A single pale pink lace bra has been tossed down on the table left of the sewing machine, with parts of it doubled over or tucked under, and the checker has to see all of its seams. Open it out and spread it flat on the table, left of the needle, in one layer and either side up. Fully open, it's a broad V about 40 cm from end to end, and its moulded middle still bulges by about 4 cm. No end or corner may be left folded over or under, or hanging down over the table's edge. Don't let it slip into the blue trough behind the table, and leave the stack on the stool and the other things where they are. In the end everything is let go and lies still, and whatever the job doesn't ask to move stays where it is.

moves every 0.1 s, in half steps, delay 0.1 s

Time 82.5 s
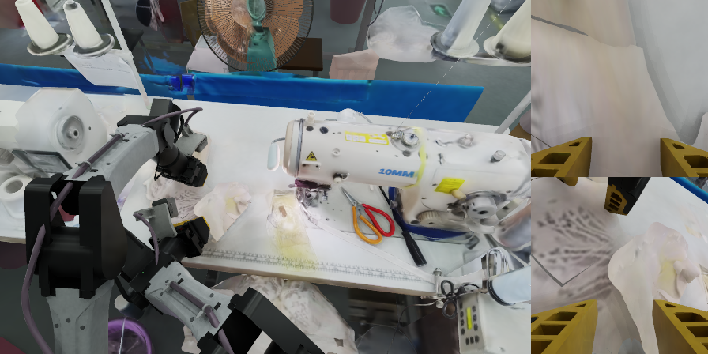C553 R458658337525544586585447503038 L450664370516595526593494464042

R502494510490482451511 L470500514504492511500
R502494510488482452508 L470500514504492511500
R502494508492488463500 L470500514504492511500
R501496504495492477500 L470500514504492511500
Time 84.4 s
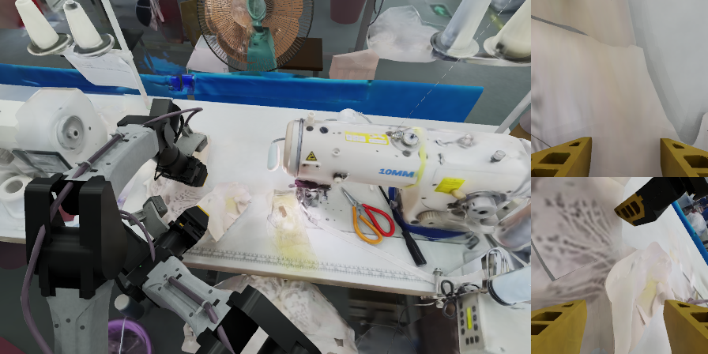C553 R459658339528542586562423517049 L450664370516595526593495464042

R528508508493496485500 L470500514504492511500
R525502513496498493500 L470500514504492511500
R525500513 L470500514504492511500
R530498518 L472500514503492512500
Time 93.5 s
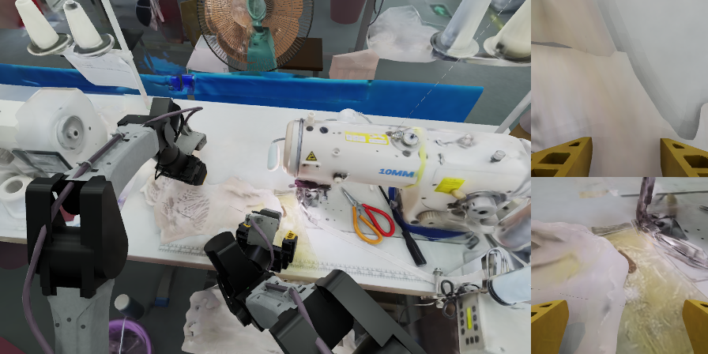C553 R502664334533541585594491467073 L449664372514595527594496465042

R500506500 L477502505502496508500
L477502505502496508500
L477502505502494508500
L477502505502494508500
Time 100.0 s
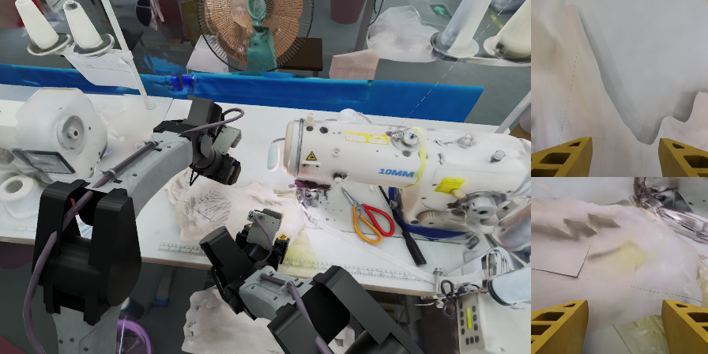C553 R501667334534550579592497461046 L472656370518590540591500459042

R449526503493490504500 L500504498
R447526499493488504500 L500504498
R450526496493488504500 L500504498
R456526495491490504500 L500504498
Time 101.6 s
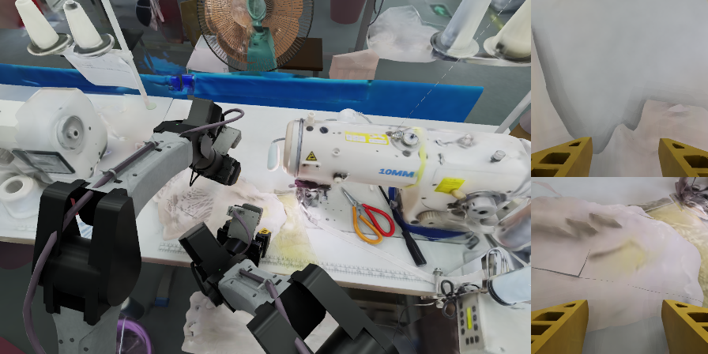C553 R490667337530550581594498466046 L472657370518590540591500459042

R486526491492494502500
R490524492492494502500
R494524491492496502500
R494524491492496502500
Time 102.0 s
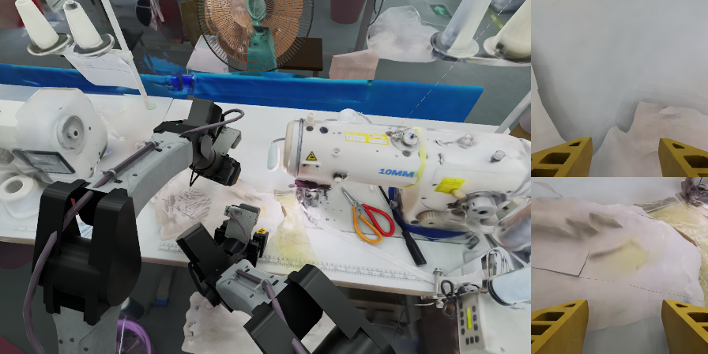C553 R489667337530550581594498466046 L472657370518590540591500459042

R492522491493496504500
R492522491493496504500
R492522491493496504500
R494522491493496504500
R494522491493494504500
R492522491493494504500
R494524491492494502500
R496520493492496502500 L508506510
R497516495492494502500 L514514519
R497512495492494502500 L519518523
R497510497492494502500 L520510526
R497510497492496502500 L517498523508500498500
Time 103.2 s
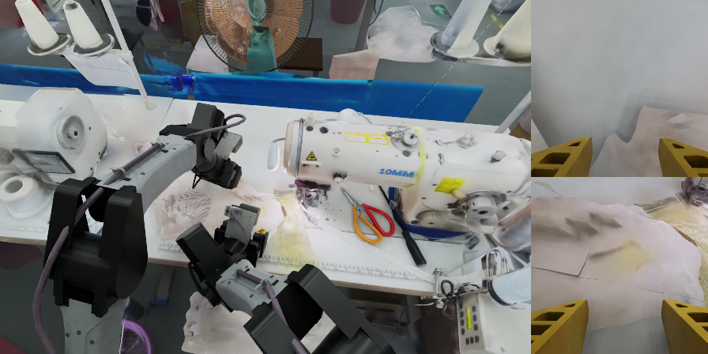C553 R489667337530550581594498466046 L472663371517592536591499460042

R497510497493496504500 L515494521510500498500
R497510497493496504500 L514498517508500498500
R499510496494496501500 L513510512
R499510496494496501500 L511514506
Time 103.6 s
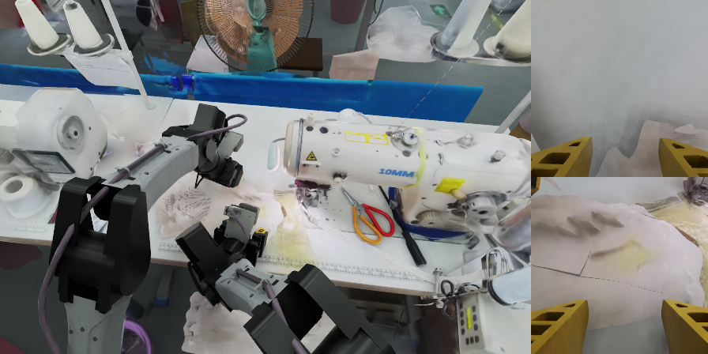C553 R489667337529551581594498467046 L473663373517590539592500460042

R499510496494496501500 L511510504
R500508498494496501500 L511492504
R500508498494496501500 L511480504
R500506498495496503500 L511472506
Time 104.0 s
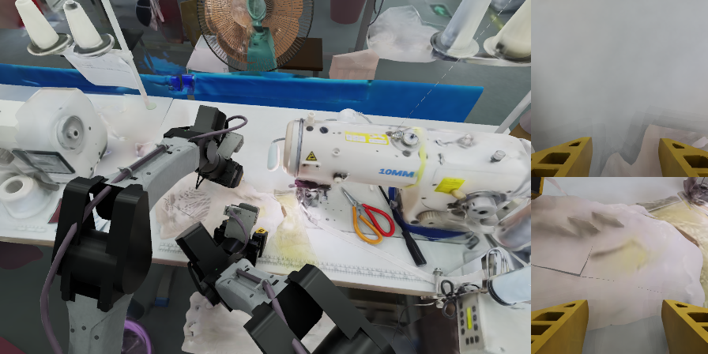C553 R489667337529551581594498467046 L472664373516591539592501460042

R500506500495496503500 L512464510
R500506500495496503500 L513462514505502497500
R500506500495496503500 L514460516507502496500
R500504500495496503500 L514458516507500496500
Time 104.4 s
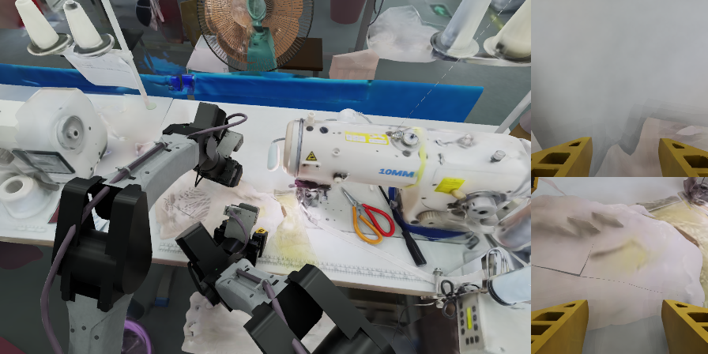C553 R489667337529551581594498467046 L472662373516591538592500460042

R500504500495496503500 L514456516506500499500
R500504500495496503500 L514454516508500498500
R500504500495496503500 L514462517507500496500
R500504500495496503500 L513472512505502497500
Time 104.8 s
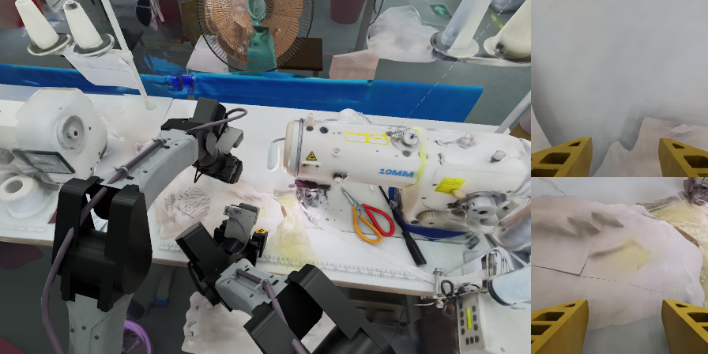C553 R489667337529551581594498467046 L472660373516591537592500460042

R500504500495496503500 L513472514505502497500
R500504500495496503500 L513476512506500499500
R500504500495496503500 L513476512508500498500
R500504500495496503500 L513480512505502497500
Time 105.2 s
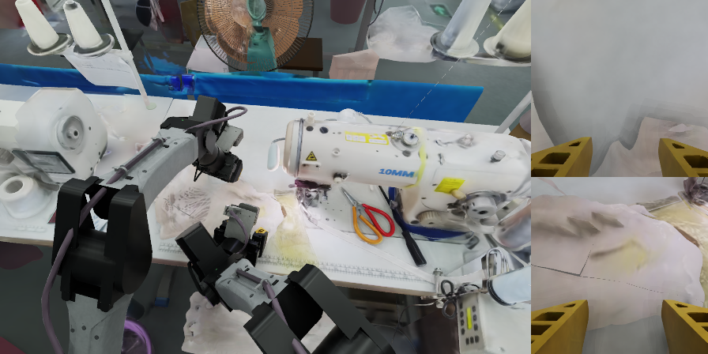C553 R489667337529551581594498467046 L472659374516591538592500460042

R500504500495496503500 L512480510505502497500
R500504500495496503500 L510484508
R500504500495496503500 L506494501
R500504500495496503500 L506496501
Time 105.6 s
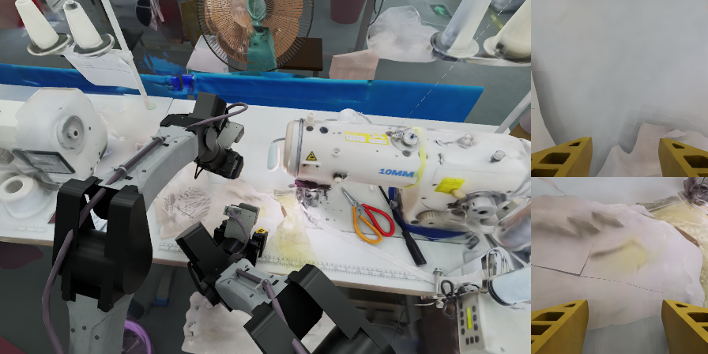C553 R489667337529551581594498467046 L473657375517590540592501460042

R500504500495496503500 L502496502
R500504500495496503500 L502498502
R500504500495496503500 L502500500
R500504500495496503500
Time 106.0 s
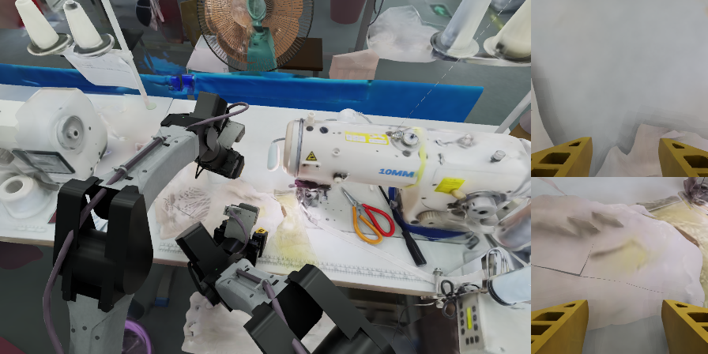C553 R489667337529551581594498467046 L474656375517590540591501460042

R500486502495496503500 L487478486
R500470502495496503500 L472458475
R500454502497496503500 L458438464
R503440503 L450416457
R519418494499498504500 L438398460508496500500
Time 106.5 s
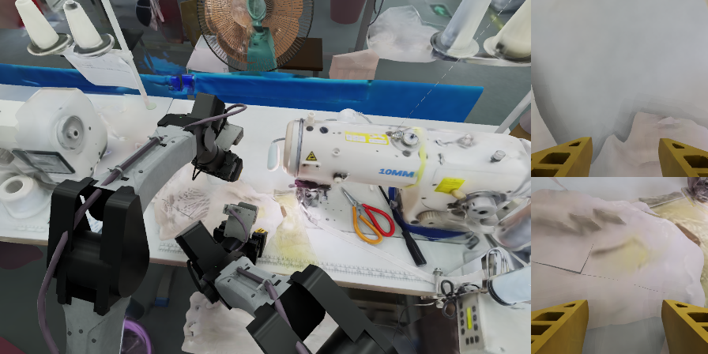C553 R488667336527556578595496470046 L471653371517591537592499460042

R536398486497498507500 L432400457510494500500
R553386479495500507511 L433416455508494500512
R563374480500502510511 L437432454506492501512
R570368485504504511506 L441444455504492501506
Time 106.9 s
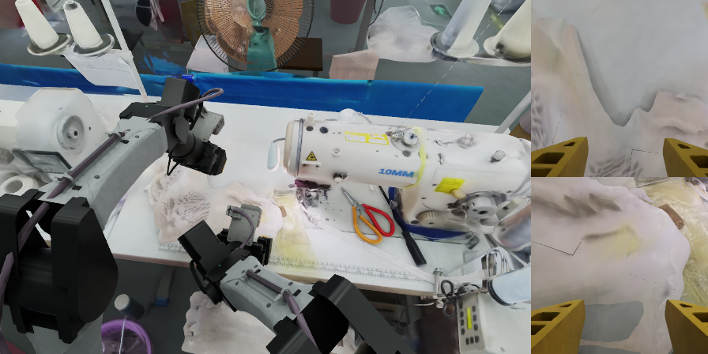C553 R492663328522568570597493476056 L462640366516589542593500464054

R574370484504504509508 L443446455504492501509
R573376480504502507508 L441444455504492501509
R572382481504500507500 L441442455504490501500
R573384478503500505508 L441442455506490501508
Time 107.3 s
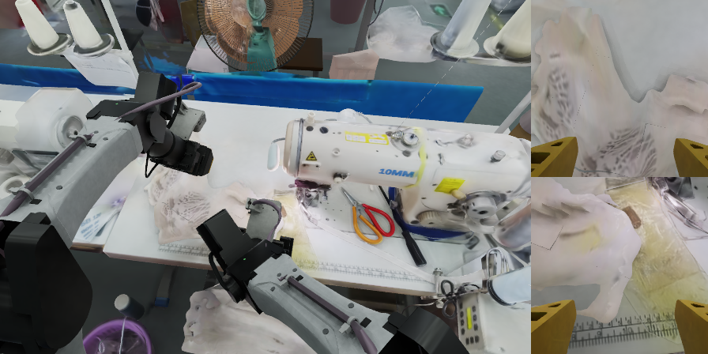C553 R501652321517576562598495479063 L454633361514589544595500470062

R575386478503500505508 L441444453506490499508
R575390478503500505500 L443448453504492499500
R575392478503500505508 L443448453504492499509
R575394476501498504508 L445448452504492501509
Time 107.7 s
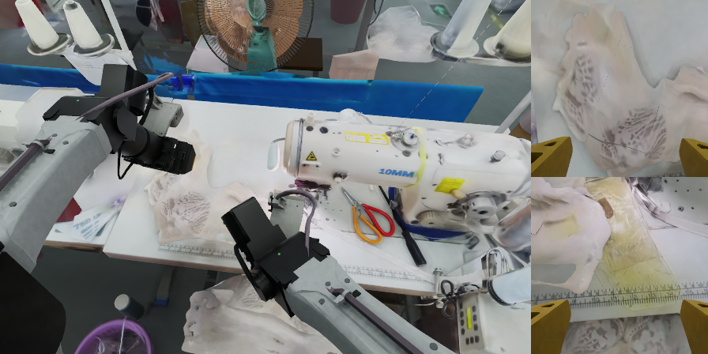C553 R510642314513583553598496483074 L446625356512588547597500476074

R573394476503498503500 L447450452504492501500
R570386481505498505508 L447448452506492501508
R567378486510498508508 L447450452506492501508
R561378491514498507500 L449454454504492501500
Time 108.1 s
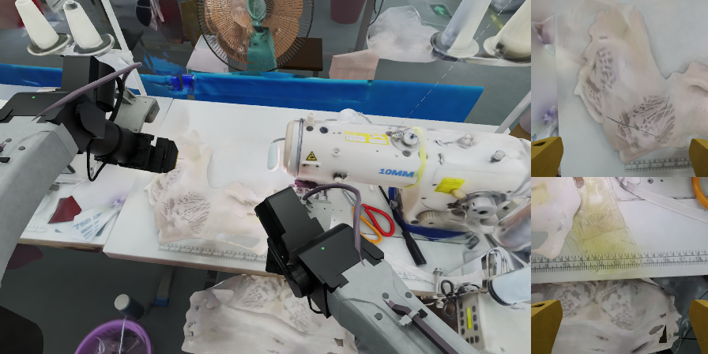C553 R520635305510591541599495486085 L438618351509586550598500482085

R549396502517498504500 L463468461
R544406503517498503508 L471472467502496502509
R545414501516500501508 L473472469504498501509
R547414502518500500500 L473468469
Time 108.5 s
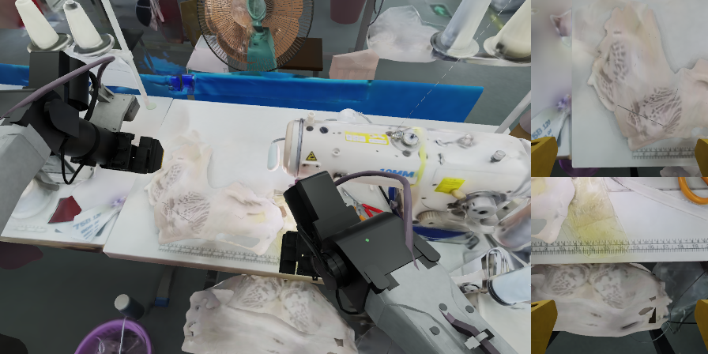C553 R524629302506594535599498489092 L433615348508586550599500485093

R544414505522500499500 L473466471506498501500
R542418507522502497500 L480470474
R541424508522502497500 L482474475
R539428510522504497500 L483474477504500501500
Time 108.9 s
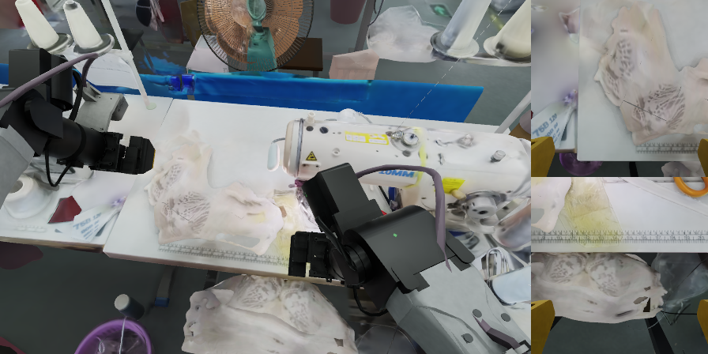C553 R527625300503595532600500490092 L430613346507586550599499487093

R541428508522504495500 L483472479505498503500
R540428506523504495500 L483468479507498503500
R539428508523504495500 L484466481507498503500
R537432511525504495500 L484468483509498502500
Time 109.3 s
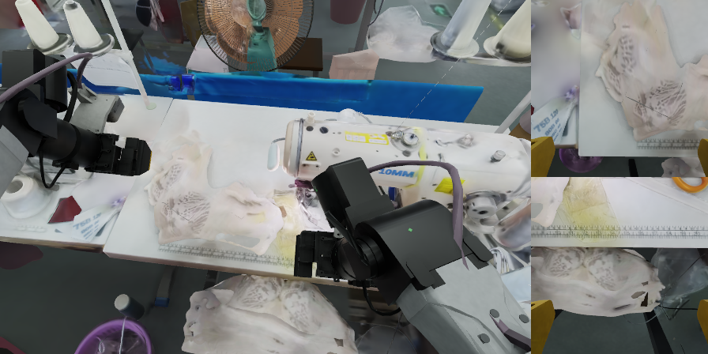C553 R528623298502596529600501491092 L429612344507587549599499488093

R534436513525504495500 L489470486509500502500
R532440514525506495500 L491472486509500502500
R532440514525506495500 L491474488507502503500
R532442516525506495500 L491476488507502503500
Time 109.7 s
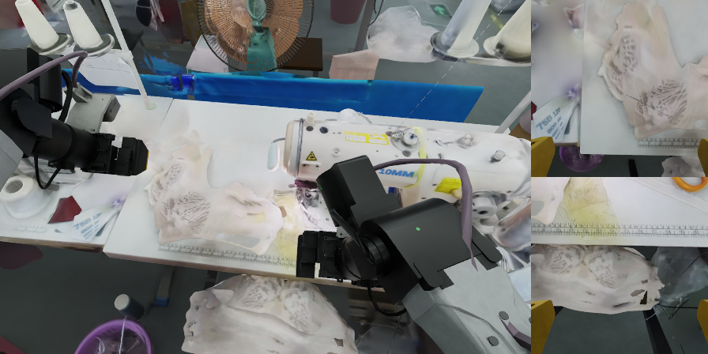C553 R528622298501596529600501492092 L428611344507586551599499489093

R532442516527506494500 L494480489505502503500
R529448512523506493500 L498490492
R522466510517506492500 L499498496
R516486509509504492500 L500504498
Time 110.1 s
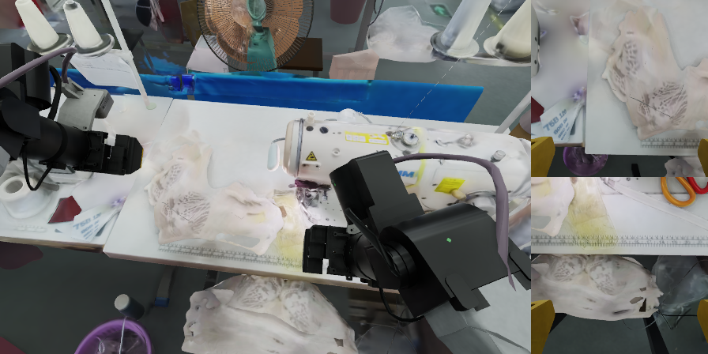C553 R531616299501593537600502491092 L427608343506584553599500488093

R509498506503502495500 L500504498
R505502503 L498504500
hold
hold
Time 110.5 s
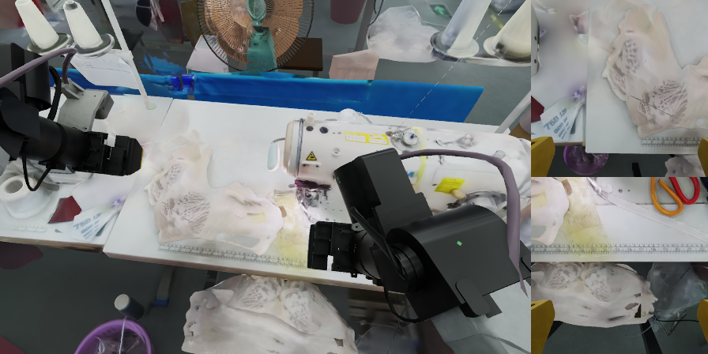C553 R532615300504591540599500490092 L427608342506585553599501488093

hold
hold
hold
hold
R500504498
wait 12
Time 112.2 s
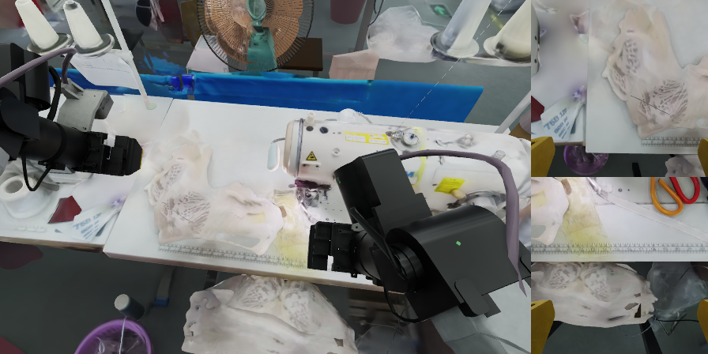C553 R532615300504592540599500490092 L427608342506585553599501488093

hold
hold
hold
hold
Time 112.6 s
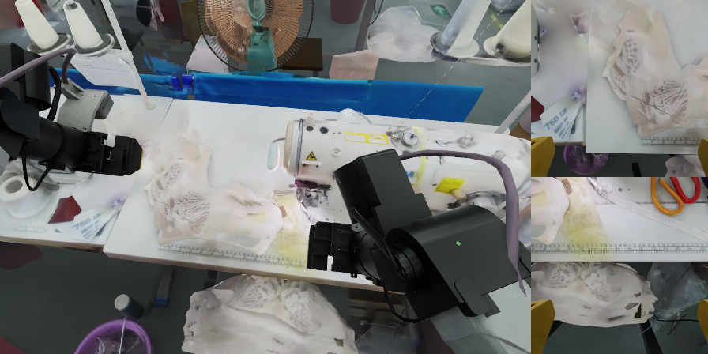C553 R532615300504592540599500490092 L427608342506585553599500488093

hold
hold
hold
hold
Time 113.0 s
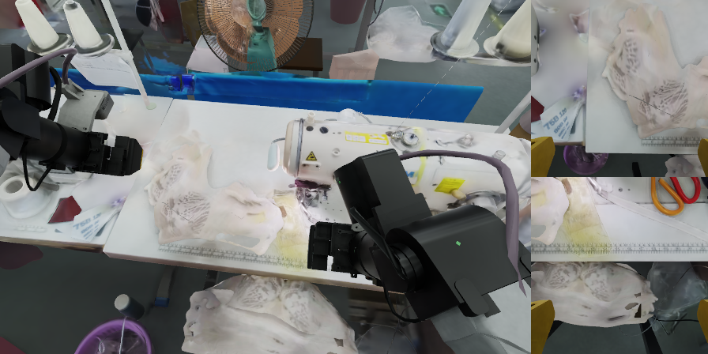C553 R532615300504592540599500490092 L427608342506585552599500488093

hold
hold
hold
hold
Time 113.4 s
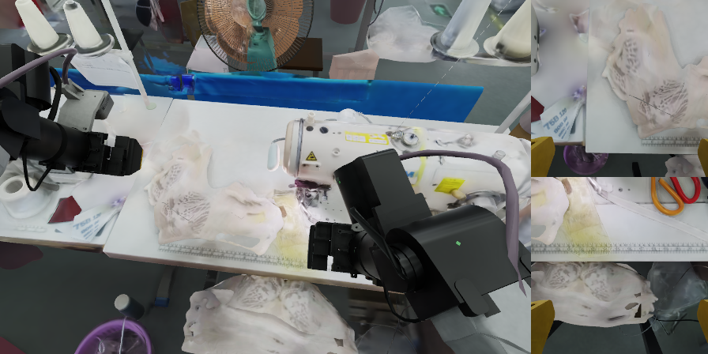C553 R532615300504592540599500490092 L427608342506585552599500488093

done
